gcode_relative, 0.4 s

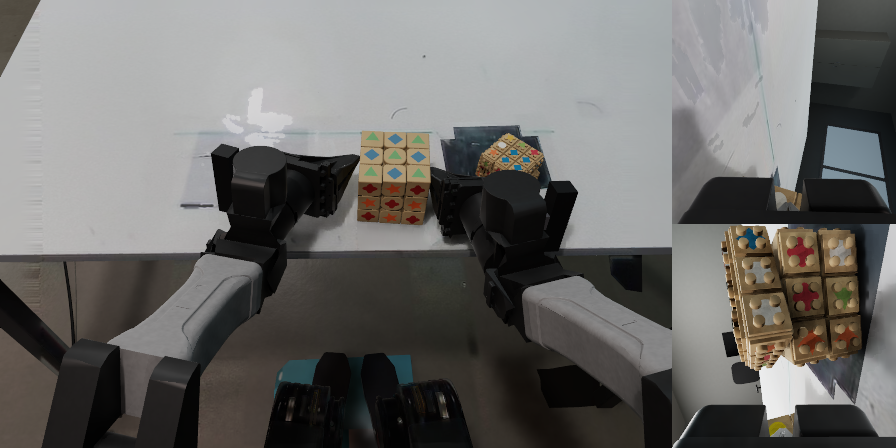R 618 -87 45, 96 7 -28, -29 4 -96, 0. L 631 20 59, 88 -41 -23, 24 -3 97, 0. Camera 110 48 629, 59 0 -81, -2 -100 -1

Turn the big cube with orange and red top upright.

T1 G91 G1 X-0.3 Y1.5 Z-0.7 A0.2 B-0.1 C0.5 S0.0
T2 G91 G1 X-1.6 Y-0.9 Z-1.6 A-0.1 B0.6 C-0.3 S0.0
